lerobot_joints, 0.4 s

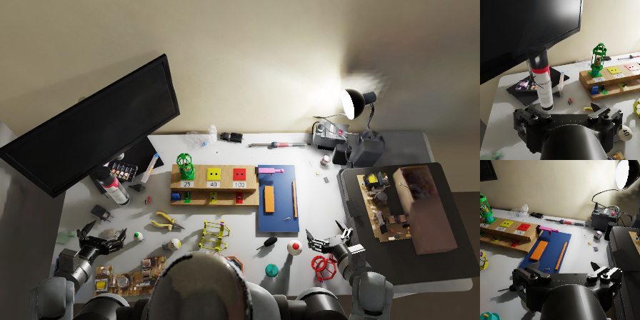R joints -121 74 71 136 19 -33 -38, 298 -336 181, 78 21 -59, 26 -96 0, 102. L joints 128 -72 -74 -137 -27 30 30, 308 342 193, 81 -20 -56, -26 -97 -3, 102. Camera -20 -39 1305, 44 -3 -90, -2 -100 2
{"right_j1.pos": -120.8, "right_j2.pos": 73.5, "right_j3.pos": 70.9, "right_j4.pos": 135.8, "right_j5.pos": 18.9, "right_j6.pos": -32.9, "right_j7.pos": -37.8, "right_grip.pos": 100, "left_j1.pos": 128.0, "left_j2.pos": -72.2, "left_j3.pos": -74.3, "left_j4.pos": -136.7, "left_j5.pos": -27.3, "left_j6.pos": 29.8, "left_j7.pos": 30.3, "left_grip.pos": 100}

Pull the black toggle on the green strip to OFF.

{"right_j1.pos": -118.5, "right_j2.pos": 69.1, "right_j3.pos": 63.7, "right_j4.pos": 136.6, "right_j5.pos": 17.6, "right_j6.pos": -35.3, "right_j7.pos": -34.1, "right_grip.pos": 51, "left_j1.pos": 128.0, "left_j2.pos": -72.2, "left_j3.pos": -74.3, "left_j4.pos": -136.7, "left_j5.pos": -27.3, "left_j6.pos": 29.8, "left_j7.pos": 30.3, "left_grip.pos": 100}
